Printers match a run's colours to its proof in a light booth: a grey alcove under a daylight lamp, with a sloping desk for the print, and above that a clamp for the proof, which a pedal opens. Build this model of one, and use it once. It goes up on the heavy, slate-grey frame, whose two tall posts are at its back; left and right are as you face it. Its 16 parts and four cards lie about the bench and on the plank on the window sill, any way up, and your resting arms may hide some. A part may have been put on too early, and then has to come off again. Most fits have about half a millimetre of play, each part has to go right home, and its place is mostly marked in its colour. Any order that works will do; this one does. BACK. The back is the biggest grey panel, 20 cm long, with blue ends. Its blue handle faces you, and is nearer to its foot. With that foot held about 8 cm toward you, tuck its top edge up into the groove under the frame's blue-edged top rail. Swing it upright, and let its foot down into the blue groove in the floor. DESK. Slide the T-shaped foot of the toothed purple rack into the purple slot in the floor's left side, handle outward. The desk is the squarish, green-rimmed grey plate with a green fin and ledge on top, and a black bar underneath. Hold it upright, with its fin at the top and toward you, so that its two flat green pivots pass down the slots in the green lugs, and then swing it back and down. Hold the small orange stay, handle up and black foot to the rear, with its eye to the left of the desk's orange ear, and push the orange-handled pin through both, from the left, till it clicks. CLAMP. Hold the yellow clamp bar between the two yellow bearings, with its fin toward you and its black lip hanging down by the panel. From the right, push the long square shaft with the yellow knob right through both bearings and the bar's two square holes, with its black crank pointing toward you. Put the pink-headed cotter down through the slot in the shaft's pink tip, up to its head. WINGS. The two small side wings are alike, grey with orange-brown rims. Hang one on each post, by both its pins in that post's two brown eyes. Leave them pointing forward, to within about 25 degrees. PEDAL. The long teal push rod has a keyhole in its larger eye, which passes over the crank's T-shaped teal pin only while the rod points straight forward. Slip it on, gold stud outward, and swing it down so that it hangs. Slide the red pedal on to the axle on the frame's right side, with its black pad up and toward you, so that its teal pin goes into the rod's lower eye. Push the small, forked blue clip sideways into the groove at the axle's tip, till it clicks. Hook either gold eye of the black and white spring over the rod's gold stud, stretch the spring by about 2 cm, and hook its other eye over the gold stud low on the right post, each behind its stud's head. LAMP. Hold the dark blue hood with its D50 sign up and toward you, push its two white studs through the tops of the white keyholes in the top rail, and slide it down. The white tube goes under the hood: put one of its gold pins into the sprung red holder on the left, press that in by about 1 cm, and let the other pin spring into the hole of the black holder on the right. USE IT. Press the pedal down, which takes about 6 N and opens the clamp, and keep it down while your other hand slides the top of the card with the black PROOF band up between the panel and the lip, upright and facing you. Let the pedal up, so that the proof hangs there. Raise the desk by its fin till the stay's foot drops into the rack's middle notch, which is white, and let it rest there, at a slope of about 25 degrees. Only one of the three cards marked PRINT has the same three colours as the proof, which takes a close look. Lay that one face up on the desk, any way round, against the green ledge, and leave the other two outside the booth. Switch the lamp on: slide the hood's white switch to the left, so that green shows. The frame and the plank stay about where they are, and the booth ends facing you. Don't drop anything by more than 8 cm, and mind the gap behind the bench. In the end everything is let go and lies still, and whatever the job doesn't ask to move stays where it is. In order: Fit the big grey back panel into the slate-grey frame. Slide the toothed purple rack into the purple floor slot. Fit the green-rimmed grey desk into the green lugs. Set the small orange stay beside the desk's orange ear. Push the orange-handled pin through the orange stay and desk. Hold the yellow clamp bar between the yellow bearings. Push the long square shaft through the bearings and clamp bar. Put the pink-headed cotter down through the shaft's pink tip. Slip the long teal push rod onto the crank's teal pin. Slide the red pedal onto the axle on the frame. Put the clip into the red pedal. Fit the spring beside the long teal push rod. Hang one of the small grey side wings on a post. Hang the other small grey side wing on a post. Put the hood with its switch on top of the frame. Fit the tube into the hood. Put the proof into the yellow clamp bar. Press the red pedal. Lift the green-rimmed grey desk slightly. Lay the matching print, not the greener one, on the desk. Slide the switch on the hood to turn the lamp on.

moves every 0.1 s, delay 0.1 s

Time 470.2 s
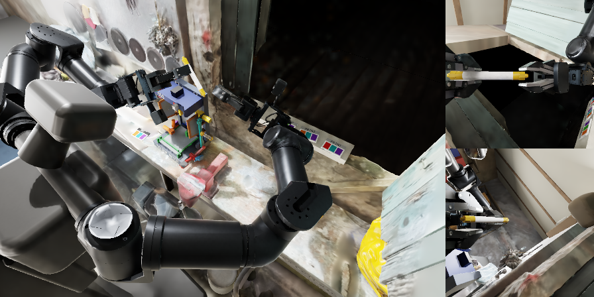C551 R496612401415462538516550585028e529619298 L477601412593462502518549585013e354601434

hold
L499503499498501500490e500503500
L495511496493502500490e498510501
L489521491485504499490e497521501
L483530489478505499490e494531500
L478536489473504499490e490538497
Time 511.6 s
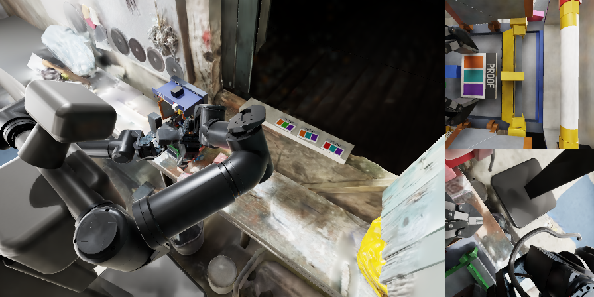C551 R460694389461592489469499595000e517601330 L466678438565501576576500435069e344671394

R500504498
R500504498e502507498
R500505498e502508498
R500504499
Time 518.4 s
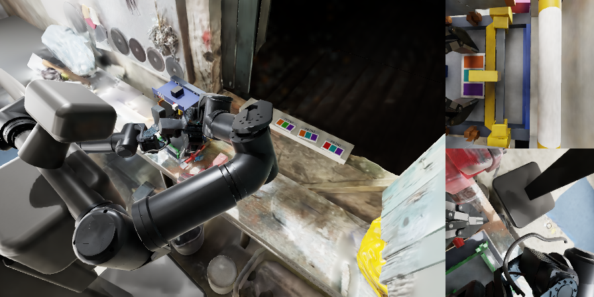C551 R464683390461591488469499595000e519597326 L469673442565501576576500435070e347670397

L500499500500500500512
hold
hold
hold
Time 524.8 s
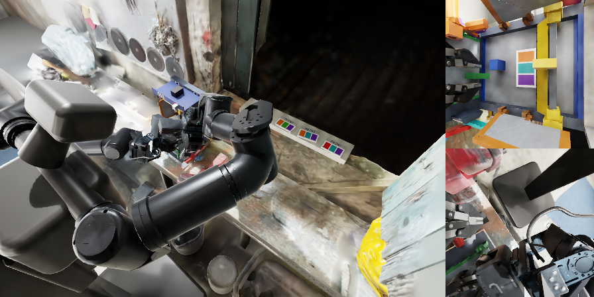C551 R464683390461591488469499595000e519597326 L462690428561534572576501435025e343670394

L503501503
L502501503
L502501503
L502502503
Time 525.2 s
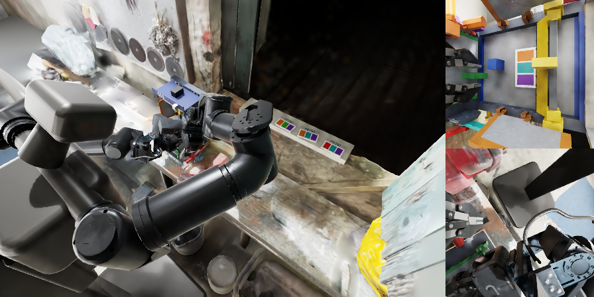C551 R464683390461591488469499595000e519597326 L463690429561534572576501435025e343671394

L502501502
L502501502
L502501502
L501501502500500500475
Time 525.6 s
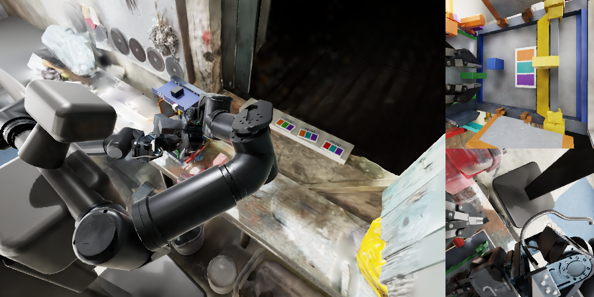C551 R464683390461591488469499595000e519597326 L463690429561534572576501435025e344671394

L501500501500500500475
L501500501500500500485
L501500501500500500491
L501500501500500500491
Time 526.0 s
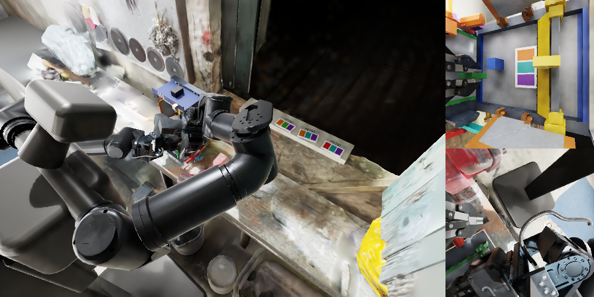C551 R464683390461591488469499595000e519597326 L464691430561534572576501435010e344671394

L501500501500500500491
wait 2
L500496500504500496491
L499491499507499493491
L498490498508500492491
L498490498509500492491
L497490497509500492491
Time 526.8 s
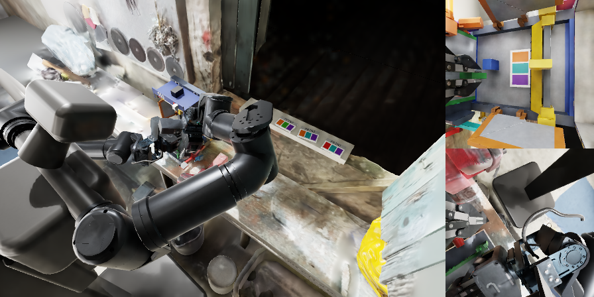C551 R464683390461591488469499595000e519597326 L463688429563521575577500436010e342671392

L497490497509500492491
L497491497509500492491
L497491497509500492491
L497492497508500493491
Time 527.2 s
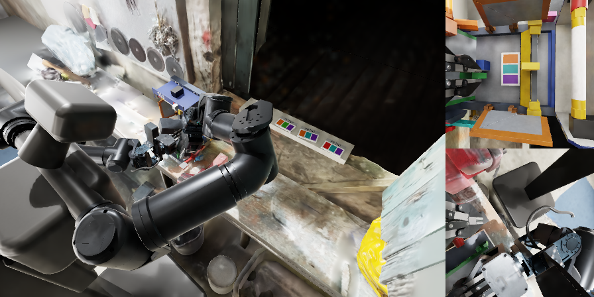C551 R464683390461591488469499595000e519597326 L462684428564504576577500436010e341672390

L496492496508500493491
L496491496509500492491
L497494497506499494491
L497495497505499495491
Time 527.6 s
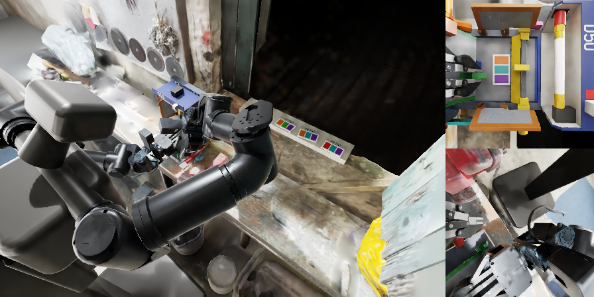C551 R464683390461591488469499595000e519597326 L461680426564488576577500436010e341672388

L496493496507500493491
L497495497505500495491
hold
L501501501499500501491
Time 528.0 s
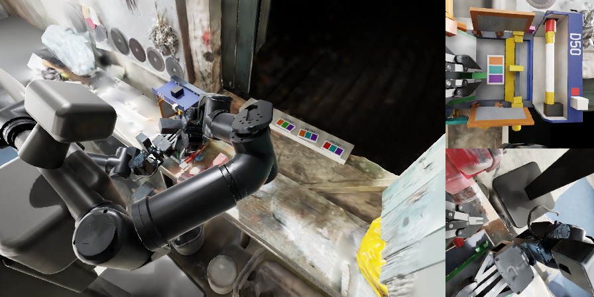C551 R464683390461591488469499595000e519597326 L460678425563479575577500436010e342673387

L501502502497500502491
L501502502497500503491
L501502501497500503491
L501502502497500503491
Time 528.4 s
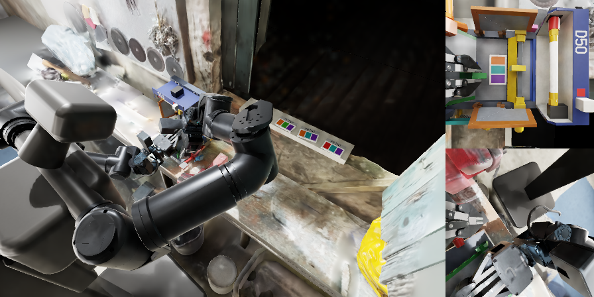C551 R464683390461591488469499595000e519597326 L460679426563483576577500436010e341673387

L501502502497500502491
L501502502497500502491
L501502501497500503491
hold
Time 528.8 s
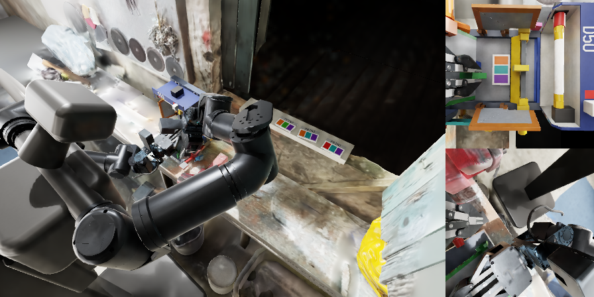C551 R464683390461591488469499595000e519597326 L461680426564489576577500436010e341673388

hold
hold
hold
L500500500499500500514
L500500500500500500514
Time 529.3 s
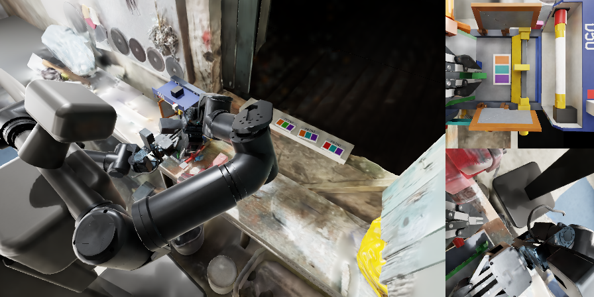C551 R464683390461591488469499595000e519597326 L461681426564490576577500436010e341672388

L500500501500500500512
hold
hold
hold
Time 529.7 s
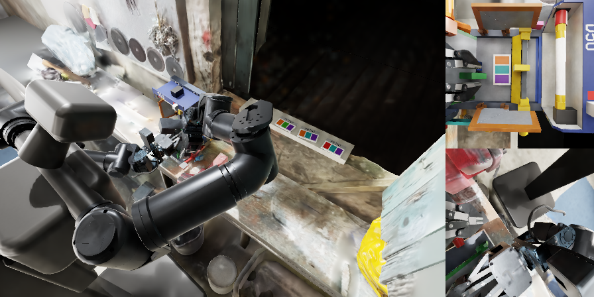C551 R464683390461591488469499595000e519597326 L461681427564491576577500436022e340672388

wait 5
L493502491e494499497
L479504474e482495491
L474506467e478494489
L485506479e487496493
L495502493
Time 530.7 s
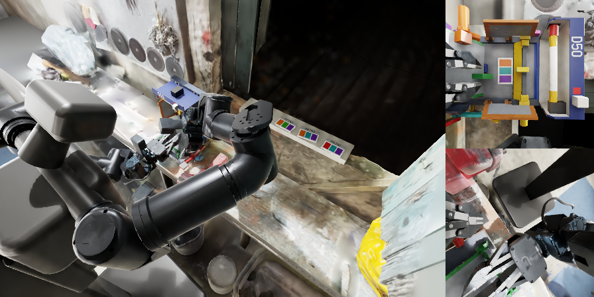C551 R464683390461591488469499595000e519597326 L454681419564490576577500436022e336671386

L499500498
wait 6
R491482489500500500540
R483464478500500500540
R488471485501499500540
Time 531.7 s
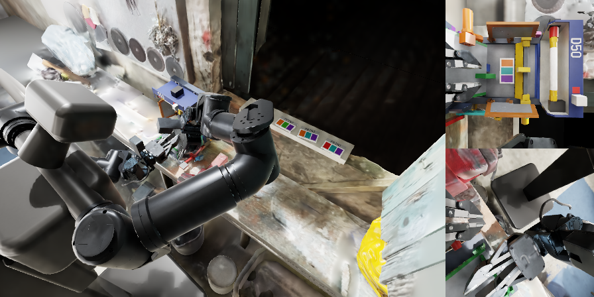C551 R462679387461591488470500595017e519595325 L454682418564491576577500436022e335671385

R497489497501499500540
R500500500500500500540
R500501499500500500533
R499501499500500500518
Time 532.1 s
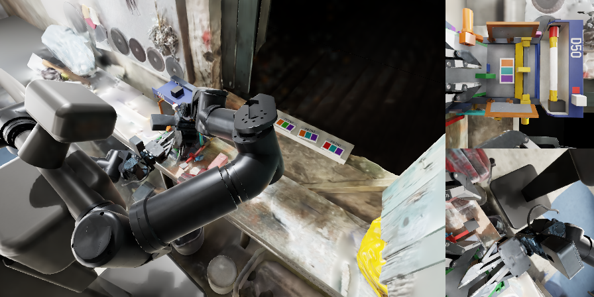C551 R460674385461591488469499595071e520590322 L454682418564491576577500436022e335671385

R499501499500500500507
hold
hold
hold
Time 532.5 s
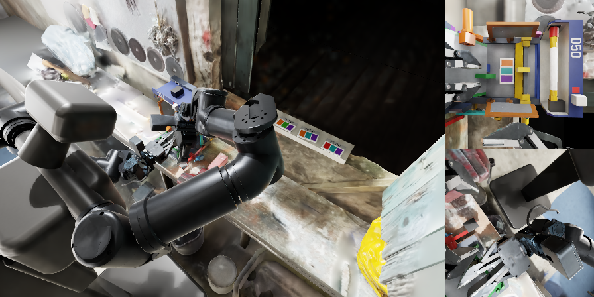C551 R460674385461591488469499595083e520590321 L454682418564491576577500436022e335671385

R505499501501503501500e502499495
R518495504503510505500e508497482
R535488507506519509500e515494464
R550482510510527513500e518494448
R559475511513532515500e517496438
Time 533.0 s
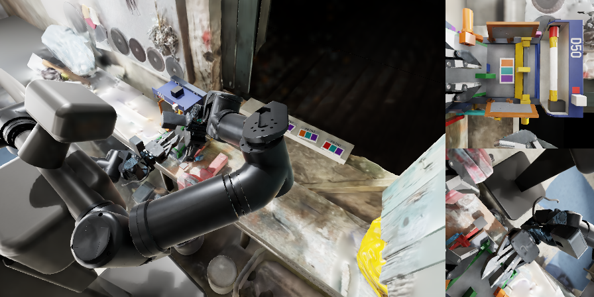C551 R468671387451587502488490599083e524590312 L454682418564491576577500436022e335671385

R563472509514533516500e513500435
R559470507514531515500e508503440
R550475503512526512500e504505451
R532483501508516507500e501504469
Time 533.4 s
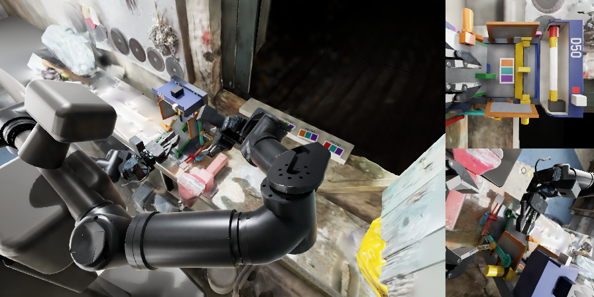C551 R491661391443571542535475590083e529589290 L454682418564491576577500436022e335671385

R514492499503506503500e500502487
R503496500
hold
hold
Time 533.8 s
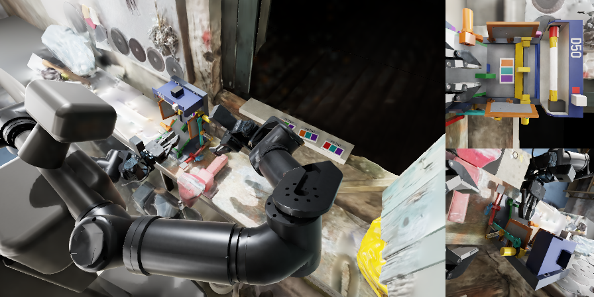C551 R496658390444566550544472585083e529590283 L454682418564491576577500436022e335671385

hold
R502498502501502501500e500500499
R507496508503507504500e500501498
R515492515505513508500e500502497
R526490520507520511500e500503495
R539489523509526512500e500504493
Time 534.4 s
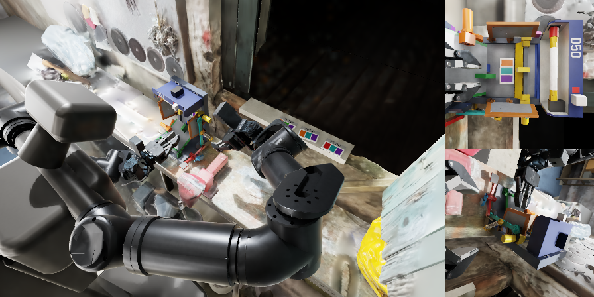C551 R500655395447558562558472576083e529591283 L454682418564491576577500436022e335671385

R553490522509531513500e500505492
R567491518508535514500e500505492
R578495510508538514500e500505491
R586500500507540512500e500505491
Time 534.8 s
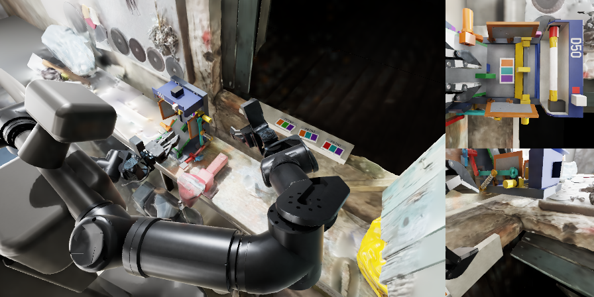C551 R523651404473540588591480537083e529593280 L454682418564491576577500436022e335671385

R589506489504540511500e500505491
R585510479503538510500e500504492
R576512473502534508500e500504493
R563514470500529506500e500503494
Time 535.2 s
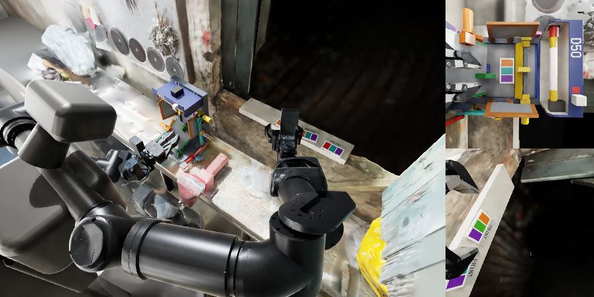C551 R558653400520533592598495480083e529594276 L454682418564491576577500436022e335671385

R546511474500522504500e500502495
R527507483500513503500e500502497
R511503493500505501500e500501498
R503500498
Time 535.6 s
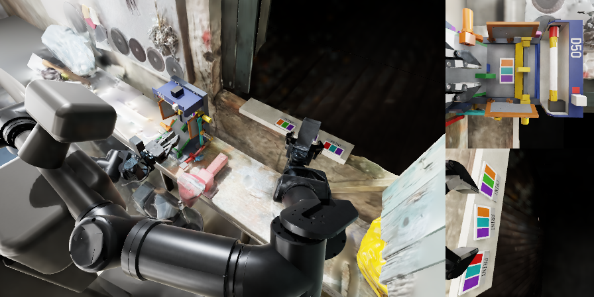C551 R574657391542534584589500455083e529595275 L454682418564491576577500436022e335671385

hold
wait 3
R501502503
R503503506
R503504508499499501500
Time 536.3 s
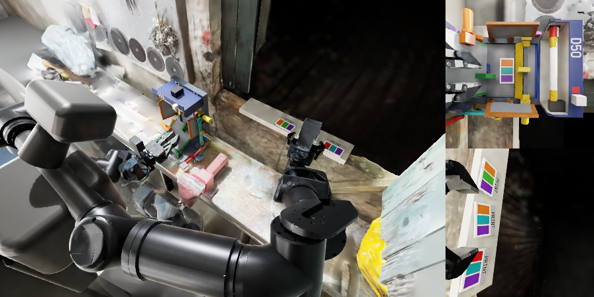C551 R575657391543534583589500454083e529595275 L454682418564491576577500436022e335671385

R503504508
R503503507
R502503506
R501502505
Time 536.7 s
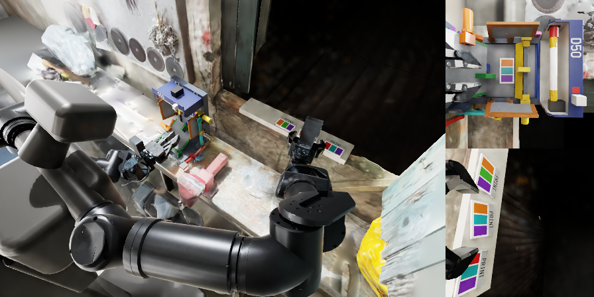C551 R576658394542535583589500455083e529595279 L454682418564491576577500436022e335671385

R501502505
R501502505
R501502505
R501502504
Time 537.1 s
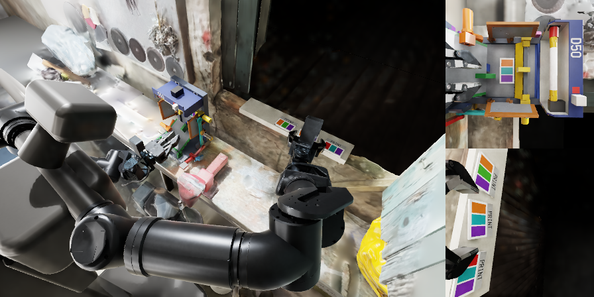C551 R577659395542536583589500455083e530596281 L454682418564491576577500436022e335671385

R501501504
R501501504
R500501504
R500501503
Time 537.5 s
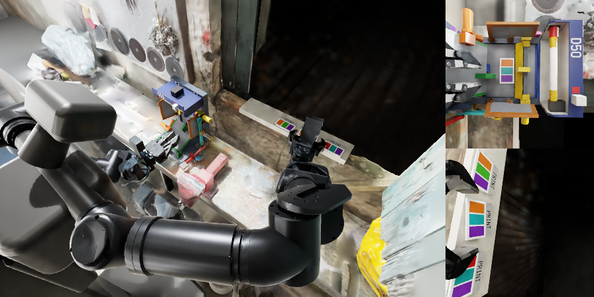C551 R577659397542536583589500455083e530596282 L454682418564491576577500436022e335671385

R500501503
R501501503
R500501504499500501500
R500501503
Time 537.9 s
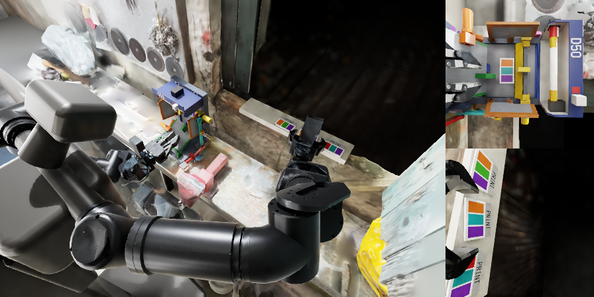C551 R578660397542536583589500455083e530596283 L454682418564491576577500436022e335671385

R500500504
R501499503
R500500503
R500501503
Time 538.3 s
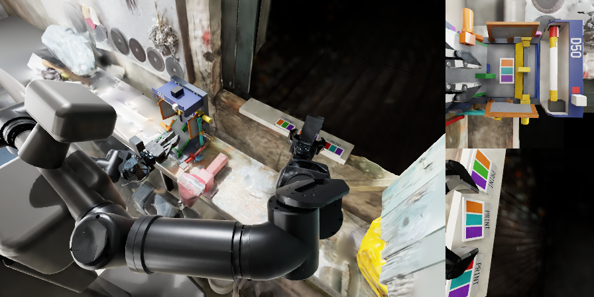C551 R578660398542537583589501454083e530596285 L454682418564491576577500436022e335671385

R500501503
R500501502500499500471
R500501502500499500471
R500501502500500500478
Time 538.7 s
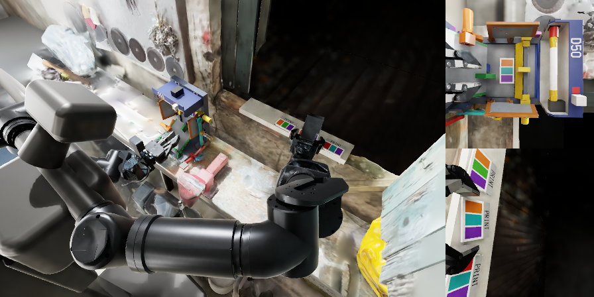C551 R578660399542537583589501455073e530596285 L454682418564491576577500436022e335671385

R499501502500500500485
R499501501500500500485
R499501500500500500485
R499501500
R500501500
R500488500
R500475500
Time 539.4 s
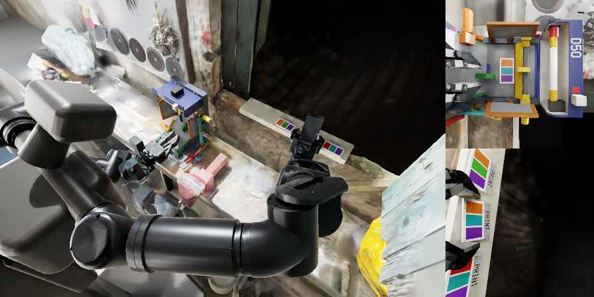C551 R578660399542537583589500455069e530596285 L454682418564491576577500436022e335671385

R501477501
R502487501
R500498500
hold
